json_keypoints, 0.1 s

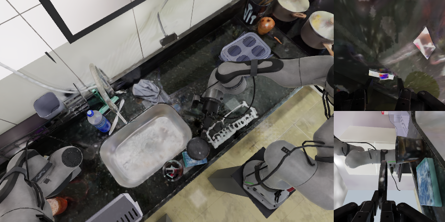R 299 -196 124, -56 82 -3, 2 -3 -100, 10. L 632 437 63, 37 51 -78, -82 57 -1, 45. Camera 254 44 1027, 25 -19 -95, -61 -80 0
{"right": {"points": [367.2, -295.2, 128.3, 299.1, -195.8, 139.3, 299.7, -196.6, 109.7]}, "left": {"points": [587.7, 375.5, 155.8, 605.3, 455.6, 62.4, 658.2, 418.6, 63.0]}}

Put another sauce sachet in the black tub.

{"right": {"points": [367.0, -295.3, 128.2, 299.2, -196.0, 134.6, 299.5, -196.5, 114.5]}, "left": {"points": [610.0, 395.6, 141.7, 628.0, 475.5, 48.2, 680.2, 437.3, 47.9]}}
